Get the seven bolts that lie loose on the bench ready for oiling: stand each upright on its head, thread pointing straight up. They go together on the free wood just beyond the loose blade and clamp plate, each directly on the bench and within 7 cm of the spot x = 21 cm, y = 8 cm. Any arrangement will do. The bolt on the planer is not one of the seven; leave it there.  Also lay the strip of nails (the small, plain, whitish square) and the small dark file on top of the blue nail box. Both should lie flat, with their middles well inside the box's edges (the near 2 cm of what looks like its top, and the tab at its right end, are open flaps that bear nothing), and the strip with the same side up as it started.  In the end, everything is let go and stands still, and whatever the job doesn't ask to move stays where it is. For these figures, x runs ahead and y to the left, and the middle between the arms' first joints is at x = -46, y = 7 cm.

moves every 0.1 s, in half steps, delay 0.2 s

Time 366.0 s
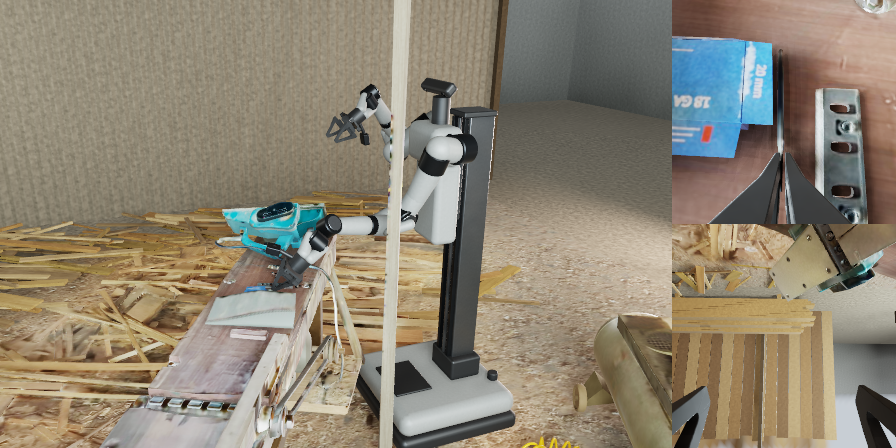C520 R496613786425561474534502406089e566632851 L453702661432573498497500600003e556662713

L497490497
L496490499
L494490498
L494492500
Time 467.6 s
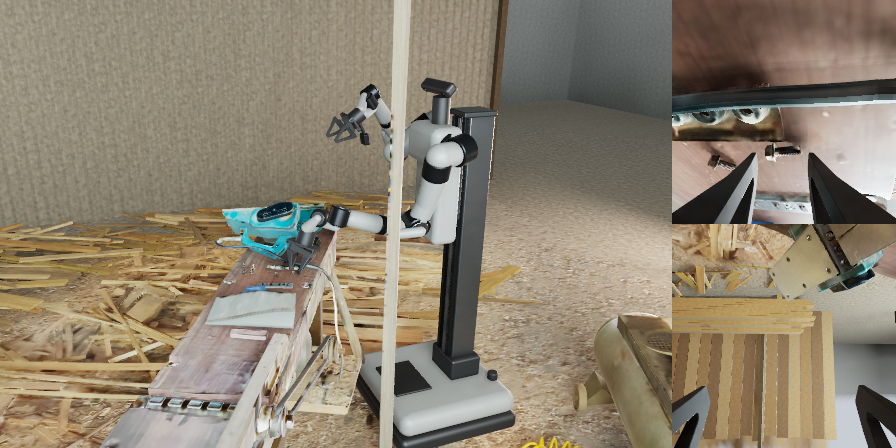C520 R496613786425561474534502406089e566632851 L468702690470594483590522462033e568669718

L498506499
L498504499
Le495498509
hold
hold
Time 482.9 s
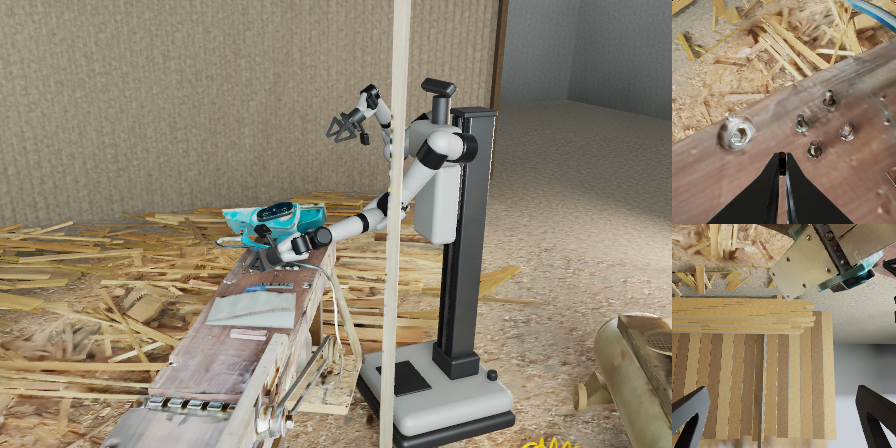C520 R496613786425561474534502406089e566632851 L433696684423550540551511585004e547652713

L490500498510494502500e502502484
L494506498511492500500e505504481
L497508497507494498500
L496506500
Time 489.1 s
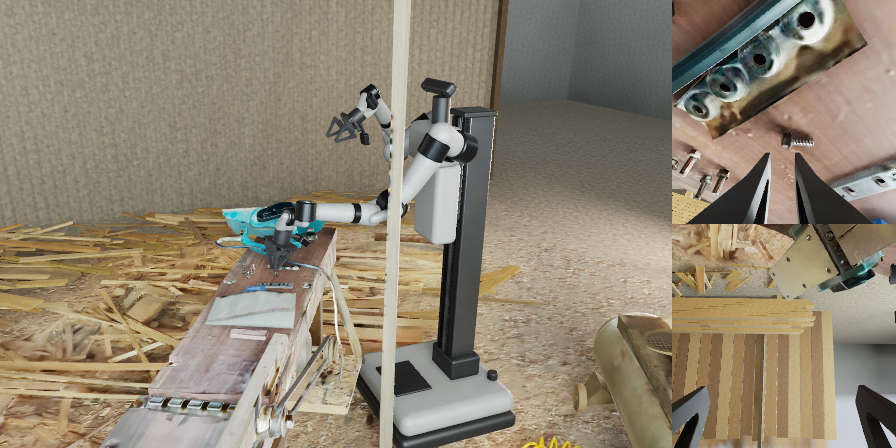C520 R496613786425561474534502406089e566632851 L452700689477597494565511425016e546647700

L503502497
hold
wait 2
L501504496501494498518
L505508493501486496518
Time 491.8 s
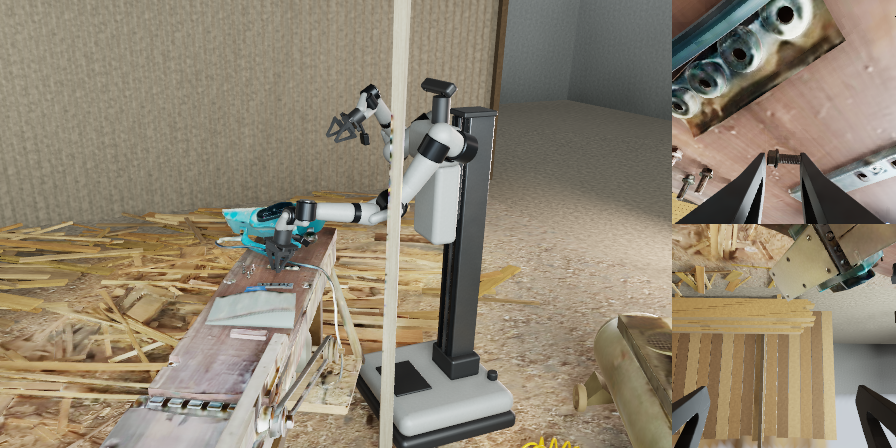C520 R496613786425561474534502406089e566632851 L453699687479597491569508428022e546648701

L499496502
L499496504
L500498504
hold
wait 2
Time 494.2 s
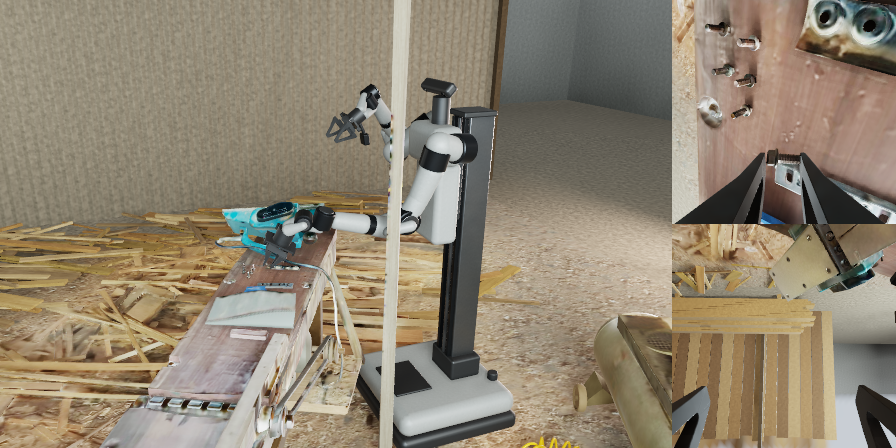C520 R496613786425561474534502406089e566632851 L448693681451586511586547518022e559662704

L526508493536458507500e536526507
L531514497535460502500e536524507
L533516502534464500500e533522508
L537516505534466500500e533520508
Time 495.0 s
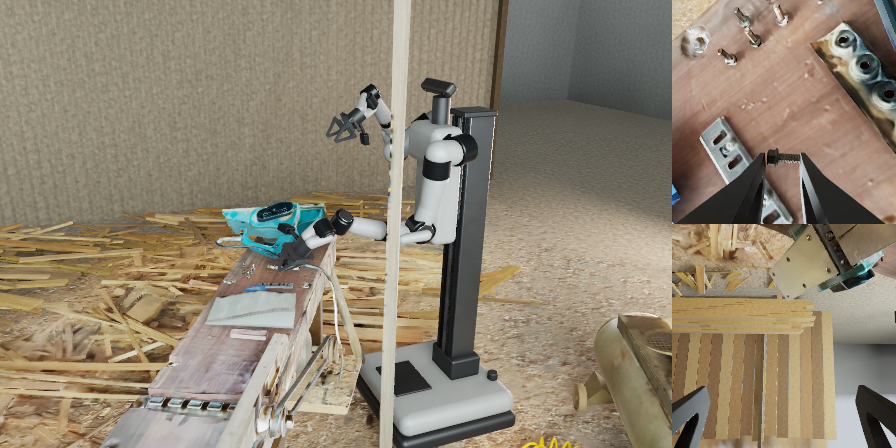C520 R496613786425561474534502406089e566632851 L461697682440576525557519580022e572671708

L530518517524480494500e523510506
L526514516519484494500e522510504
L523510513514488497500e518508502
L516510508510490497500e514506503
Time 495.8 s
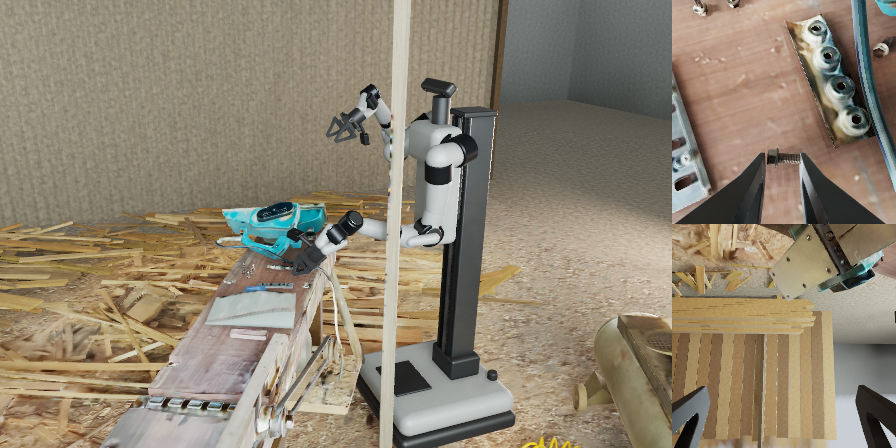C520 R496613786425561474534502406089e566632851 L468700686439573531544499590022e578674710

hold
hold
hold
hold
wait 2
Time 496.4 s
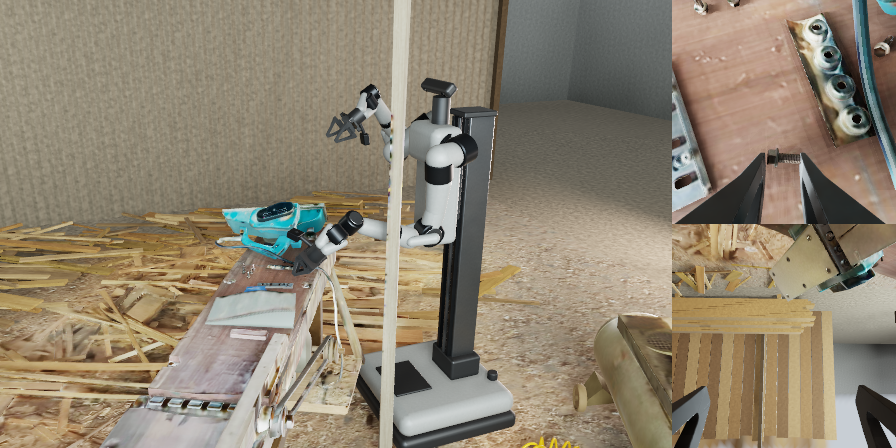C520 R496613786425561474534502406089e566632851 L468701686439573530544499590022e578674710

L500506500
L500512500
L500514500
L502516501
L502512501
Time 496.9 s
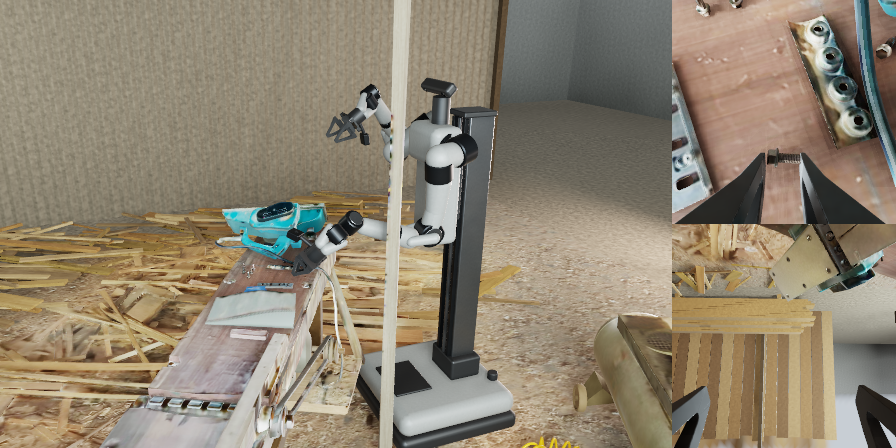C520 R496613786425561474534502406089e566632851 L468701686439573530544500590022e578674710

L501504498
hold
hold
L499502497500500500514
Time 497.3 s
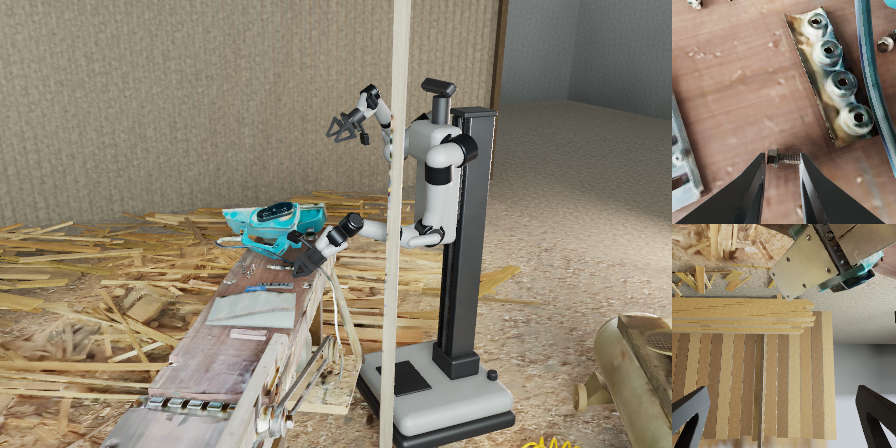C520 R496613786425561474534502406089e566632851 L468702687439573530544500590022e578674710

L499502497500500500508
hold
hold
hold
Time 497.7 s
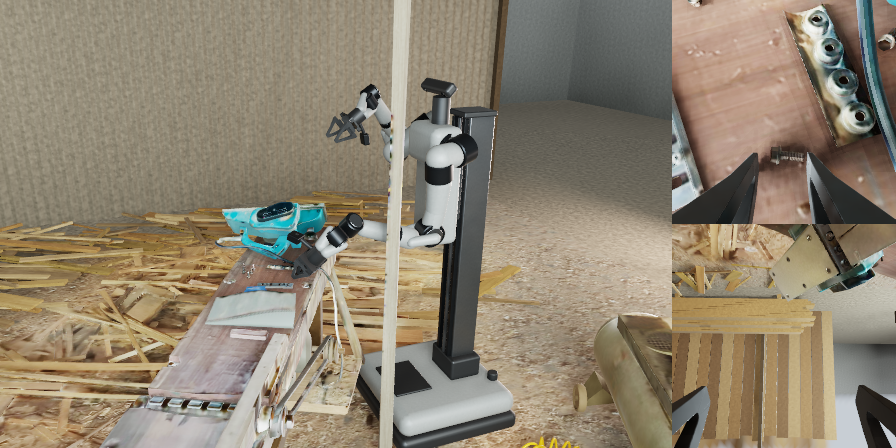C520 R496613786425561474534502406089e566632851 L468703686439573530544500590031e578674710

hold
L500486500
L500474500
L501474503
L499474502
L501486503
L504496501
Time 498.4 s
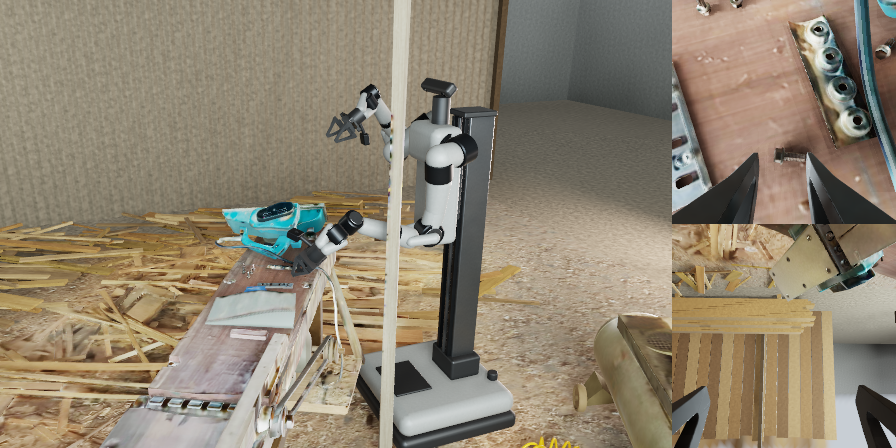C520 R496613786425561474534502406089e566632851 L468699686438573530543499590031e578674710

L501498503
L503498503
L503498503
L501498503
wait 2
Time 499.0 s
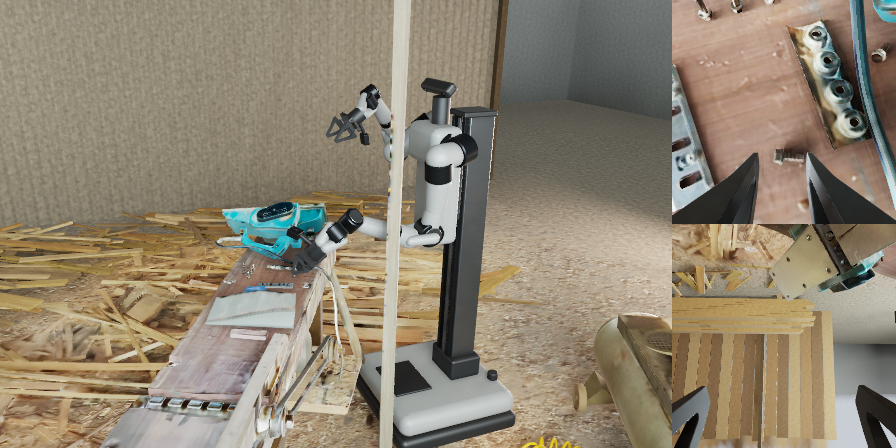C520 R496613786425561474534502406089e566632851 L468699686439573530543499590031e578674709

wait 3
L500498500497502501500e500500500
L496494500491506501500e501500498
L491490501484514503500e500498494
L485486501475522506500e499498491
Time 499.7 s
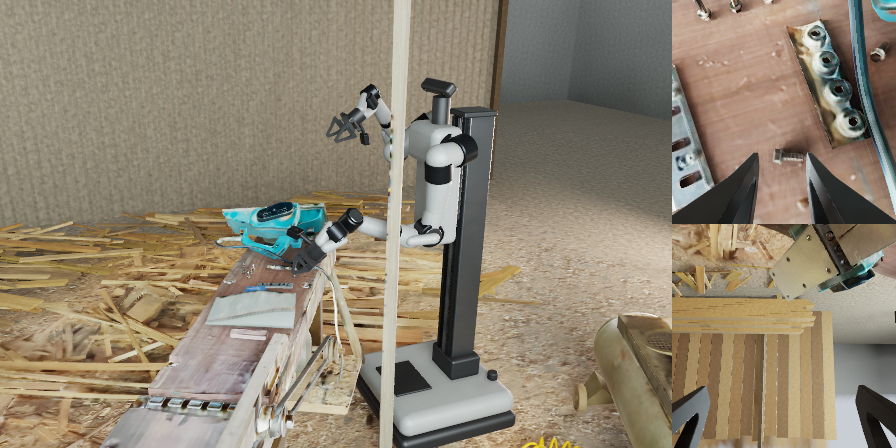C520 R496613786425561474534502406089e566632851 L468699686439574529544501590030e578673709

L483486500466526507500e499498487
L483486506460534504500e499496485
L484488509456540503500e497496484
L483490511452542502500e496494482
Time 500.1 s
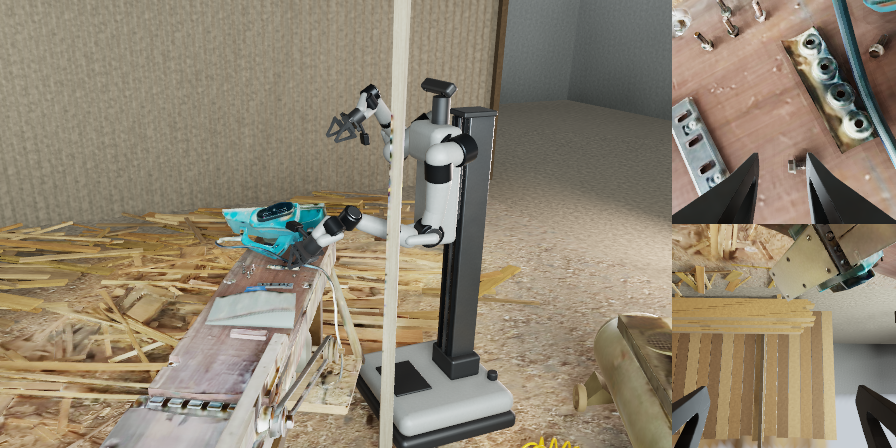C520 R496613786425561474534502406089e566632851 L464694687441578522562526574030e577673706

L488496515449546498500e497494480
L492500516444550494500e498494478
L497504514443550494500e496492477
L501510515442550489500e498492478
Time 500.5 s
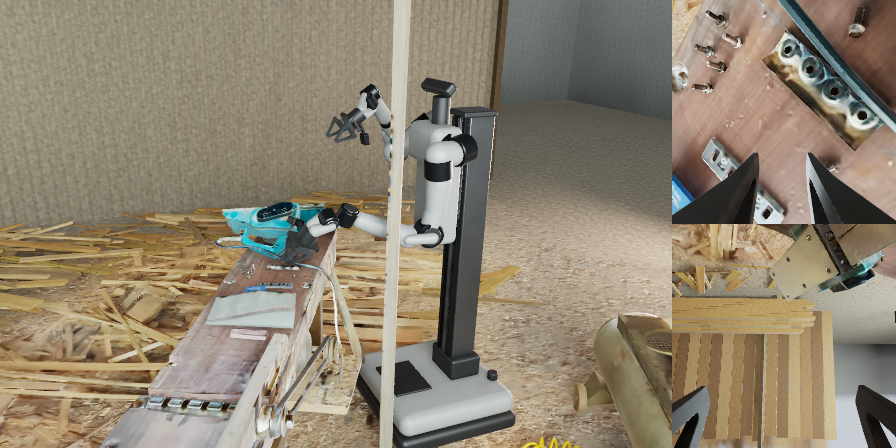C520 R496613786425561474534502406089e566632851 L462692689446584511579545541030e577672703

L507516511443550486500e496492477
L511520506444550484500e496492477
L515520499445546482500e497492480
L518524496447542481500e499492480
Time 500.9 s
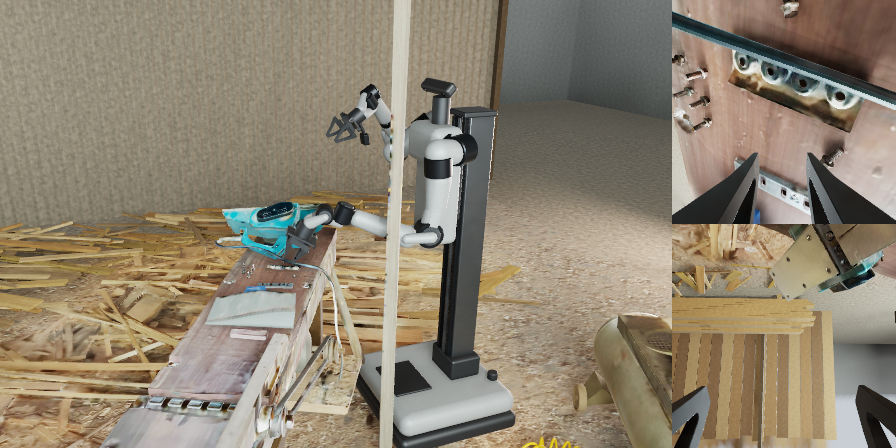C520 R496613786425561474534502406089e566632851 L463694692455589490589543485030e576670698

L518522492451538482500e498492482
L518522485456534482500e498492482
L518518485464528482500e497494486
L516514487469522485500e498494489
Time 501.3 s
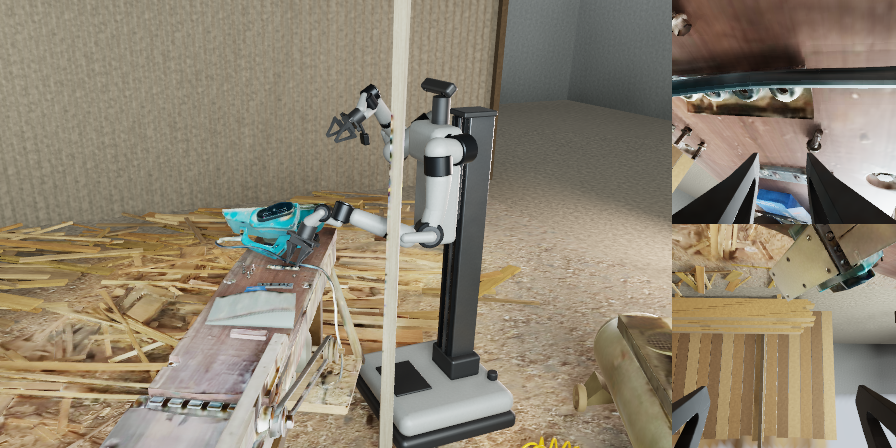C520 R496613786425561474534502406089e566632851 L467698690461588471584521451030e575669695

L513512488477516487500e499496491
L509510493486510491500e500498496
L504508495495504496500e501500498
L502506501
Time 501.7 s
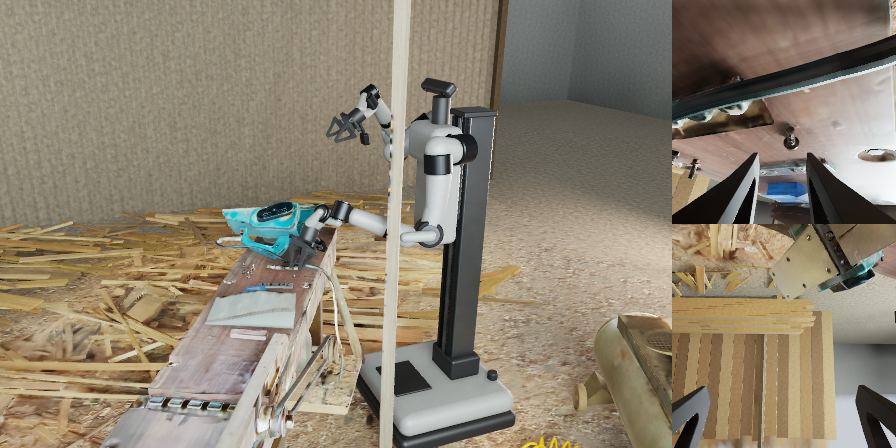C520 R496613786425561474534502406089e566632851 L469699688464586463580509441030e575668693

L502506501
L502506501
L502506501
L499506502
L500504500
hold
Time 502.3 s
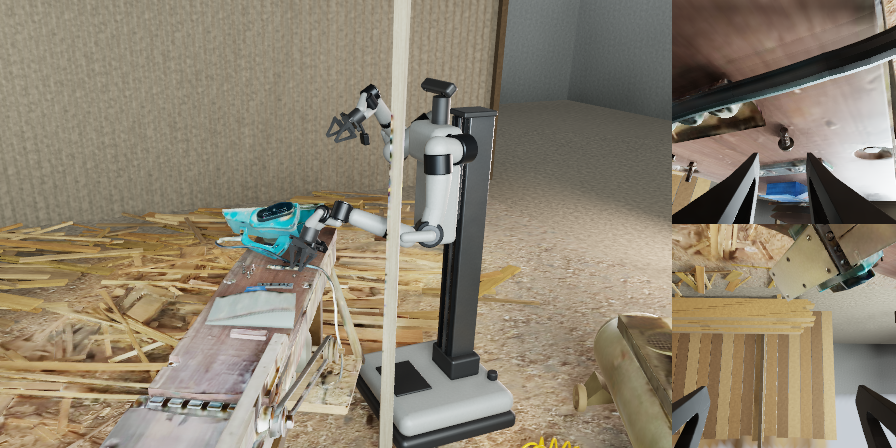C520 R496613786425561474534502406089e566632851 L469699688465586463580508441030e575668693

hold
hold
L499502502498496499486
L500506504496494499486
L500514506498494499493
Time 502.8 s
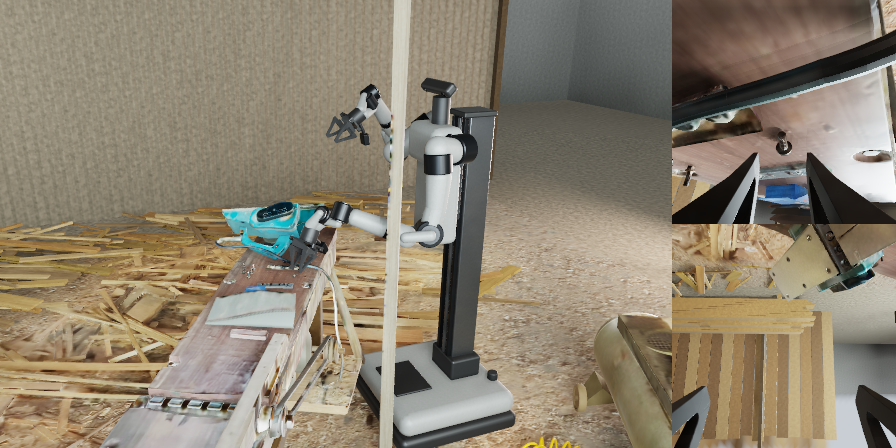C520 R496613786425561474534502406089e566632851 L469700688465585462580506441024e575668693

L501514503
L502518501
L501514503
L499508504
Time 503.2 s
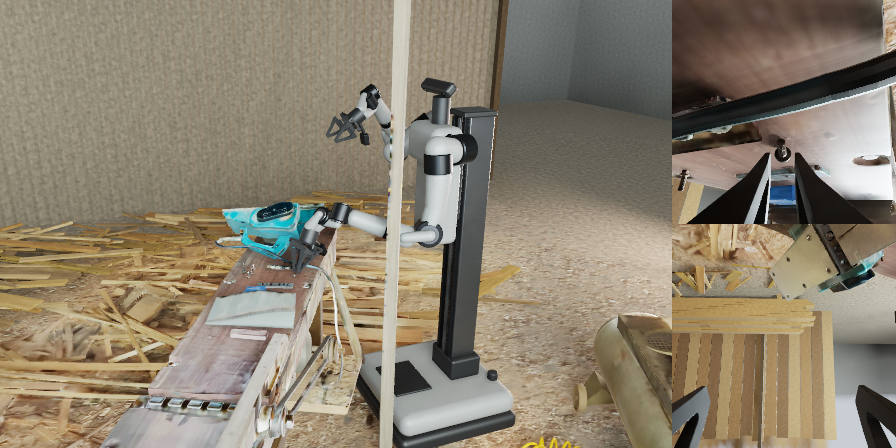C520 R496613786425561474534502406089e566632851 L469702688467585459582505443015e575668694

L499502504
hold
hold
L499502504
hold
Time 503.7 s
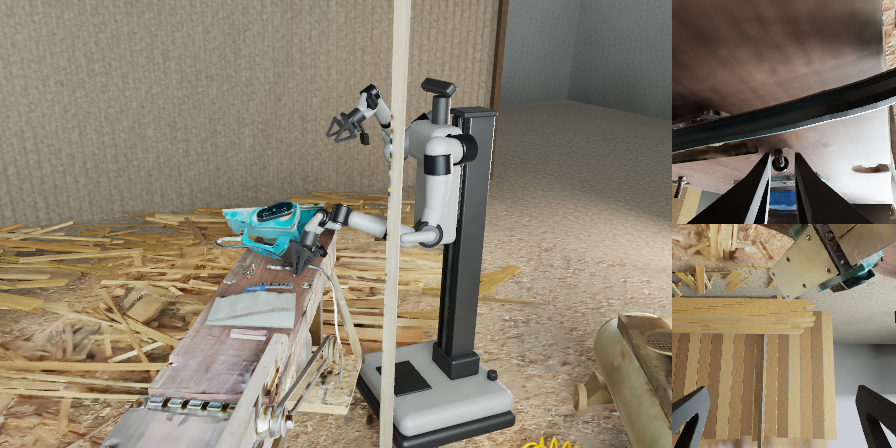C520 R496613786425561474534502406089e566632851 L470703688467585459582505443015e575668694

hold
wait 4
L495500496500500500494
L493500491500500500494
L492498488
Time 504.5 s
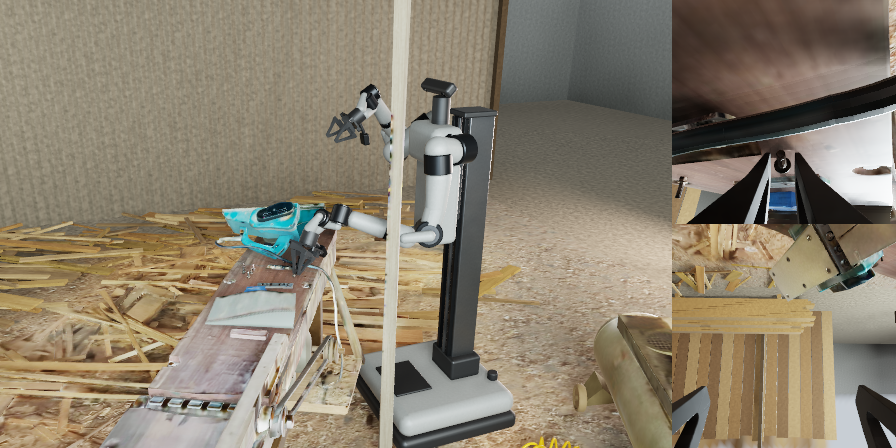C520 R496613786425561474534502406089e566632851 L469703688467585460582505443013e575668694

L496502492
L498504493
L500504494
L500502494
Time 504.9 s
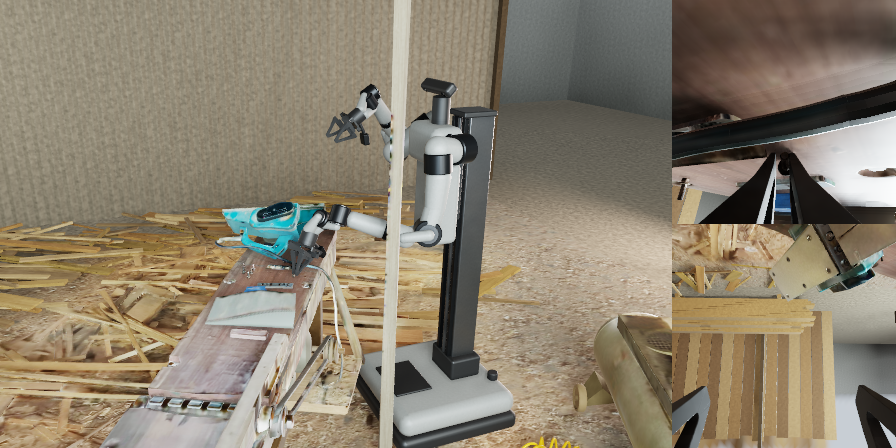C520 R496613786425561474534502406089e566632851 L468703688466585460582506443009e574668694

L501500492
L501502492
L500500494
L501500496
L501502496
L501500496
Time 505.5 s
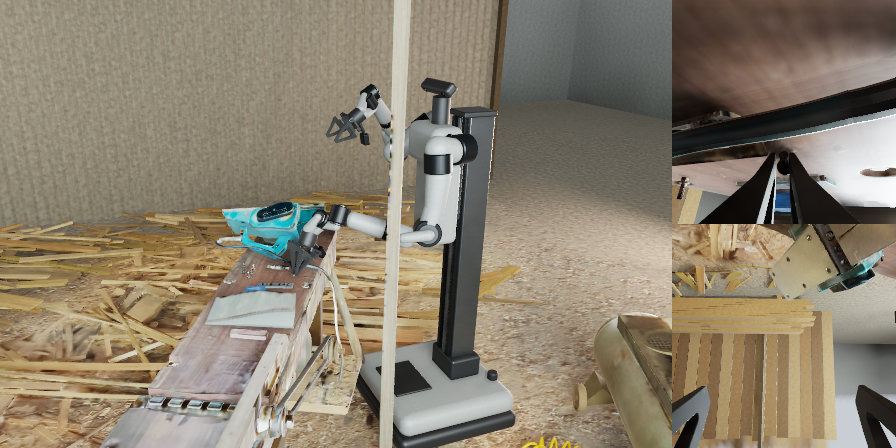C520 R496613786425561474534502406089e566632851 L468703688466585460582506443009e574668694

hold
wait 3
L500500500500502500495
L499500502500502500495
hold
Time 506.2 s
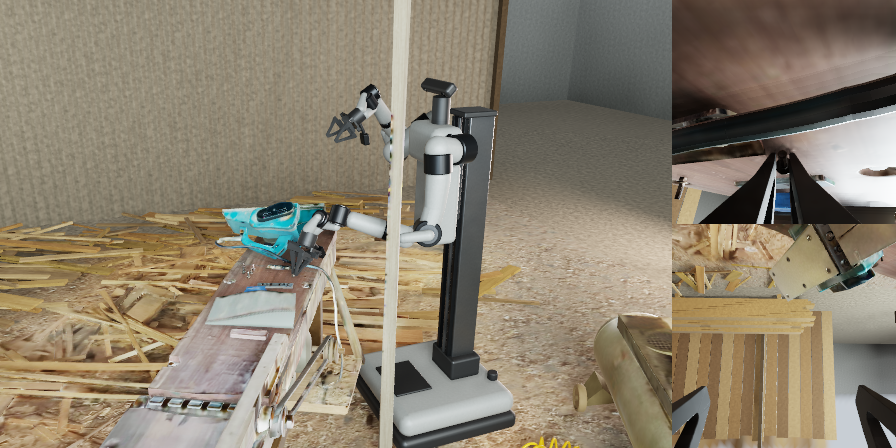C520 R496613786425561474534502406089e566632851 L468703687466585460582506443005e574668694

hold
L500486500
L500474500500500500506
L500470500506496500500
L493464502511494504500
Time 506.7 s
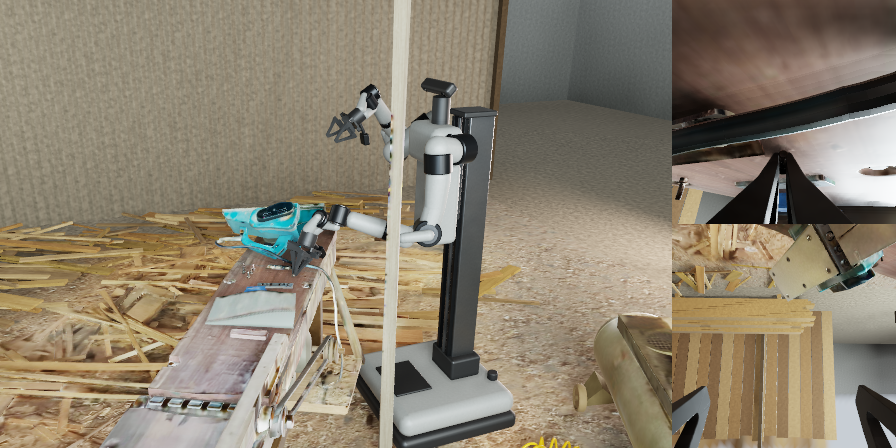C520 R496613786425561474534502406089e566632851 L469702687467586460582505443004e574667694

L489466502517492506500
L486468508521490508500
L487474506524486509500
L486478508528484510500
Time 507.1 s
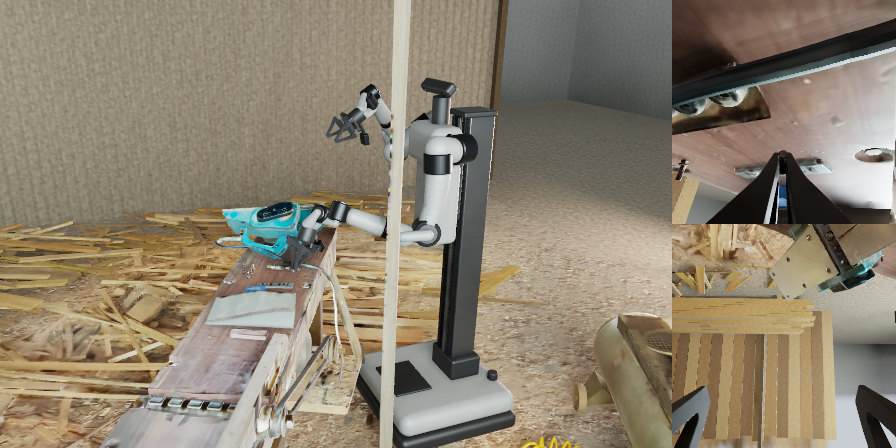C520 R496613786425561474534502406089e566632851 L467697687466589468585514449004e573668696

L486482508531484509500
L484484509533484508500
L482484508535482509500
L482486508535480509500
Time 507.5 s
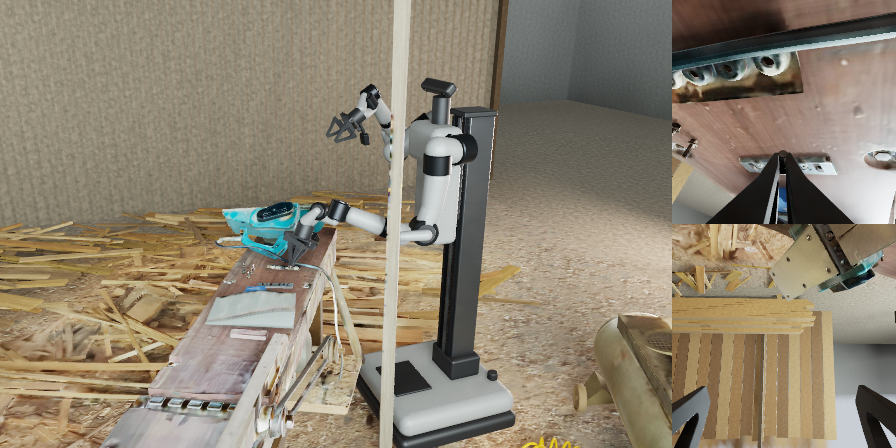C520 R496613786425561474534502406089e566632851 L464693688463591484588529463004e570668699

L481490510536480507500
L481494512538480507500
L479492511538480507500
L477492511536480507500
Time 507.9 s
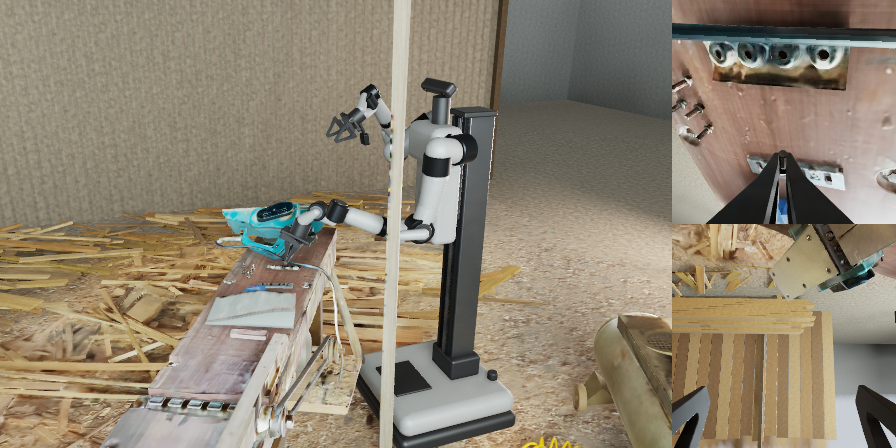C520 R496613786425561474534502406089e566632851 L461691688460592500590540484004e567668704

L475492510536480507500
L473490509538480507500
L473490509538480506500
L471490509537480505500
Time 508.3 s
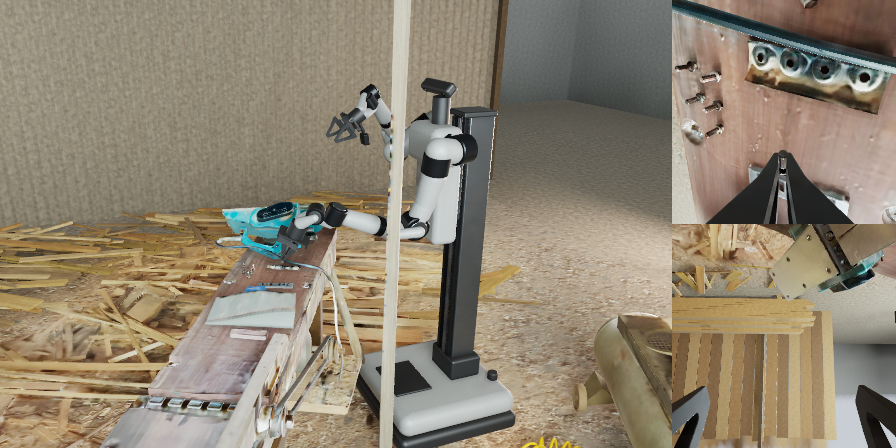C520 R496613786425561474534502406089e566632851 L457691689456588517590544507004e564666709

L469488510536480507500e483488506
L468486507536480507500e482488502
L471490502535480504500
L471492502537480503500
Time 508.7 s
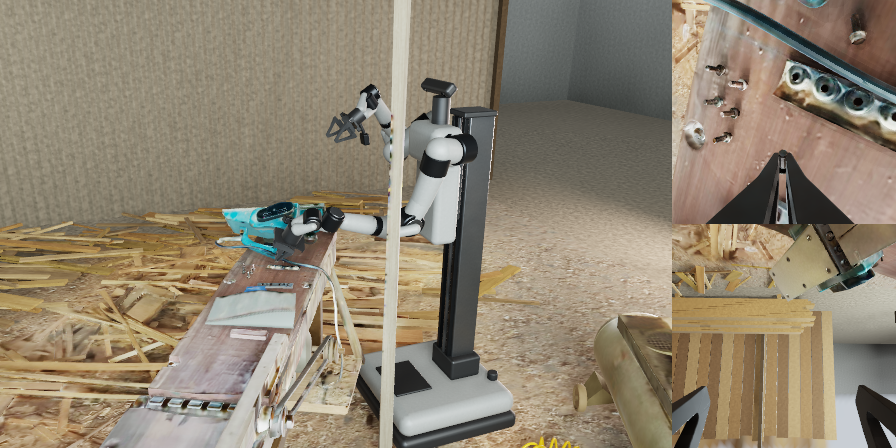C520 R496613786425561474534502406089e566632851 L452690691451582530587542527005e560664711

L468490507537482503500
L466490505537480505500
L469490503537480505500
L471494504535482502500e484486492
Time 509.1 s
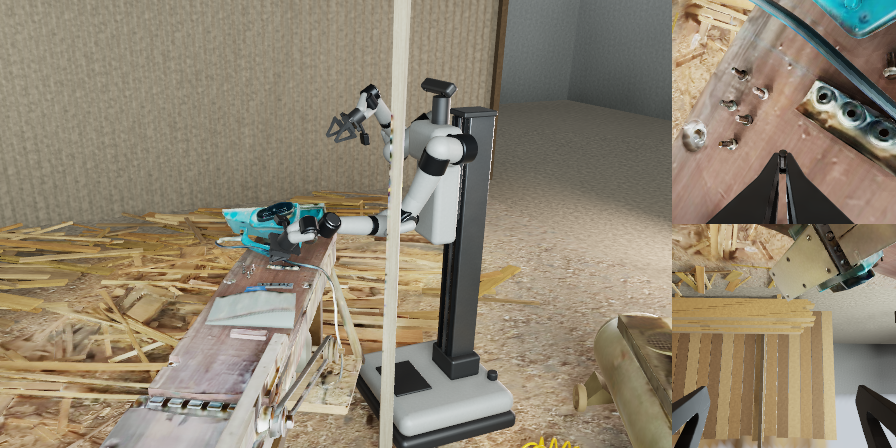C520 R496613786425561474534502406089e566632851 L447691690445572543581533548005e556661712

L471498502534482500500e486486486
L475502497532482501500
L479508494530482500500
L478510502530486500500
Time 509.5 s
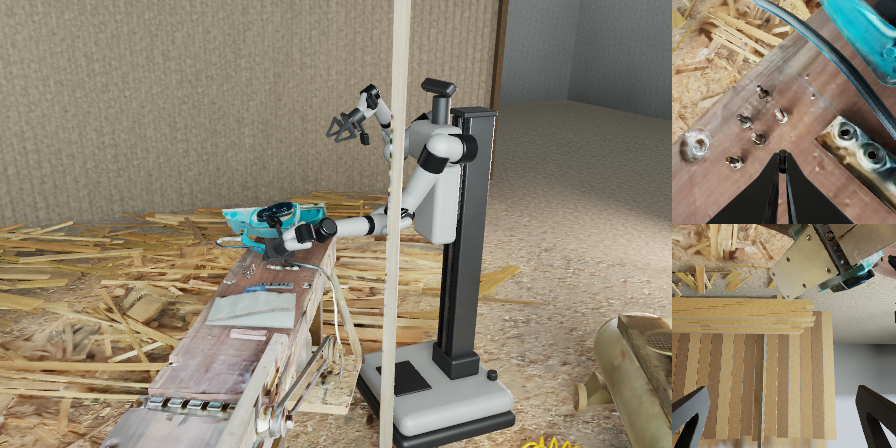C520 R496613786425561474534502406089e566632851 L442692690439559552573518566005e552657711

L477510504526488499500
L480508501522488499500
L487502501513492500500e497496484
L490506503510494502500e502500484
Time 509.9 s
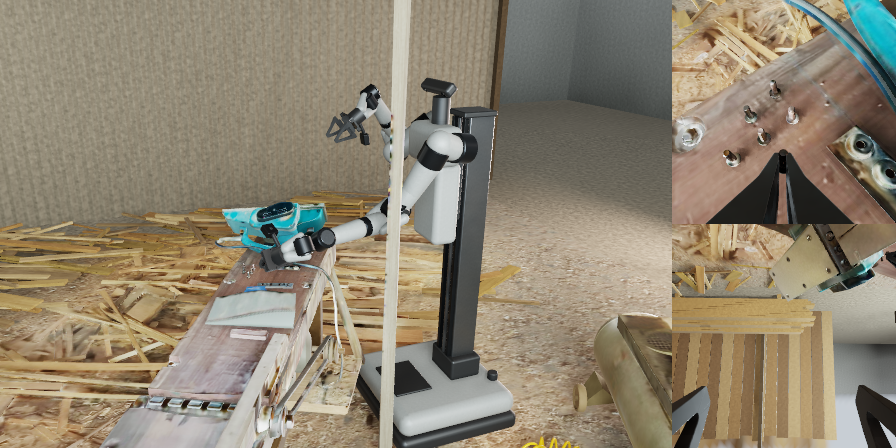C520 R496613786425561474534502406089e566632851 L440696690435552556568506573005e550655710

L494512498506496500500
L497516497507496498500
L496508494
L493502495
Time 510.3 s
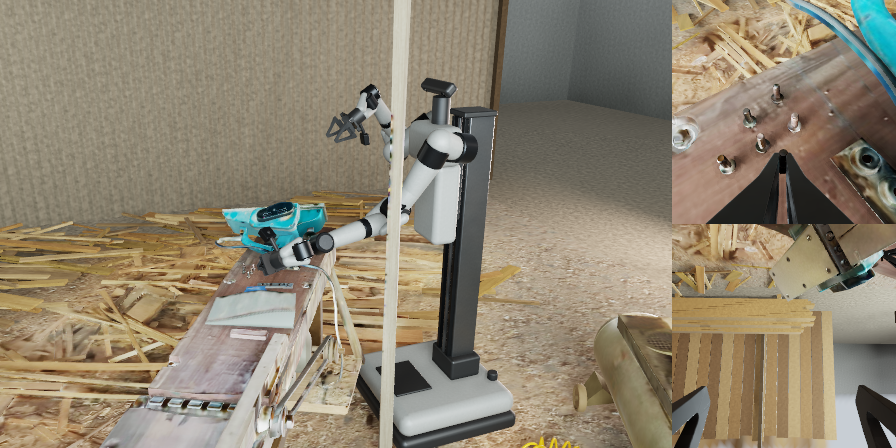C520 R496613786425561474534502406089e566632851 L439699691434549558566500575005e549654707

L494504498
L498508495
L498504495
L498500495
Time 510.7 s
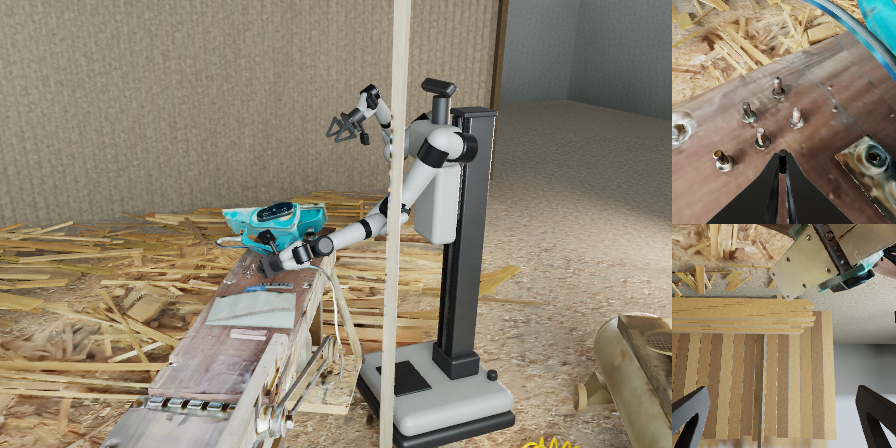C520 R496613786425561474534502406089e566632851 L438701691434548558566500575005e549653706

L500500496
L500500496
L500500496
L500500496
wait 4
L500500500502498501518
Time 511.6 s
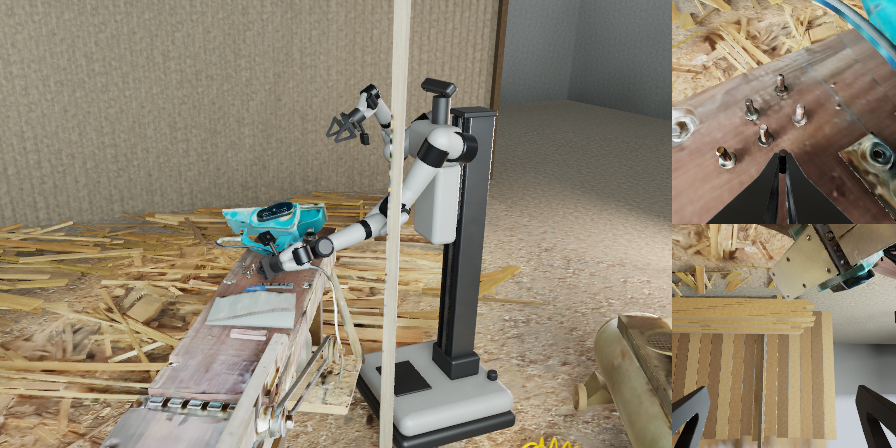C520 R496613786425561474534502406089e566632851 L438701691433548557565501576007e549653706

L500500500502500501518
L497496501502500501513
hold
hold
L497496501
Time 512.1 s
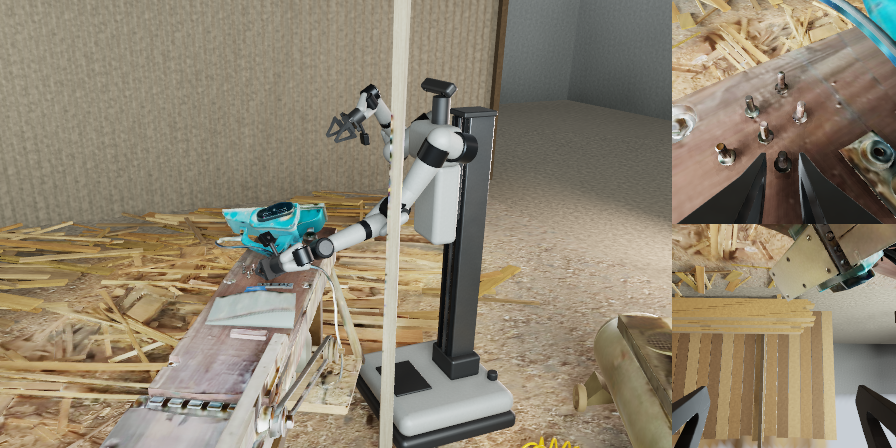C520 R496613786425561474534502406089e566632851 L438701691433547557565500576021e549653706

hold
L506484496498500499500
L512472490
L513466505495500485500
L511470528493502474500
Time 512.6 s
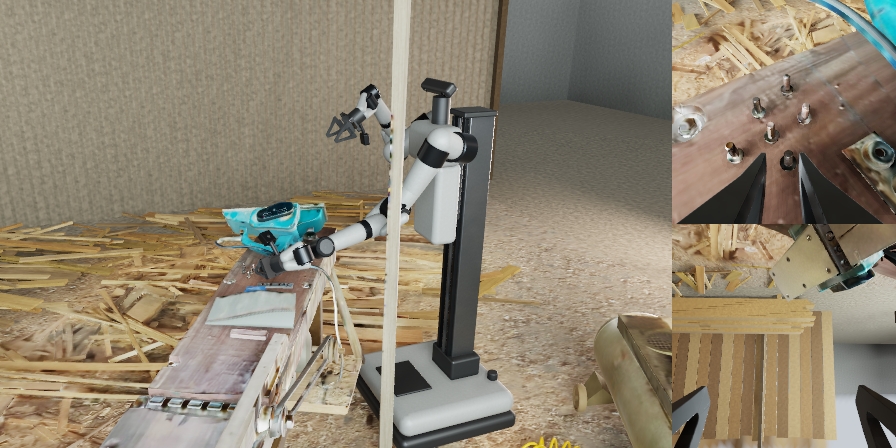C520 R496613786425561474534502406089e566632851 L439697688432547556564501577021e549654708

L511462547491504471500
L517466547488502468500e505506515
L531480554487500465500e516516508
L548498554483500464500
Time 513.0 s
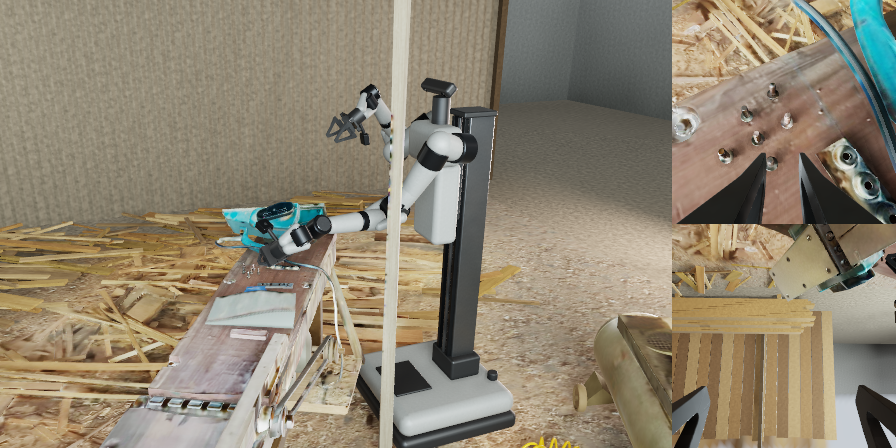C520 R496613786425561474534502406089e566632851 L441690695443564552563494577021e550655713

L557514547486496469500
L554520543491496479500
L548518539493496485500e533526491
L536516524494498487500e525518479
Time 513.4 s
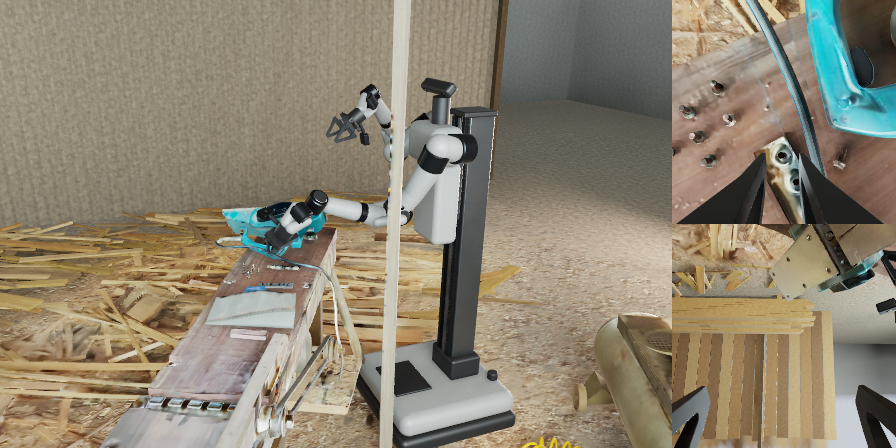C520 R496613786425561474534502406089e566632851 L451689706457579543560490579021e554659715

L529518515495500490500
L522516515498498493500
L521516518
L520518516498500495500e516510480
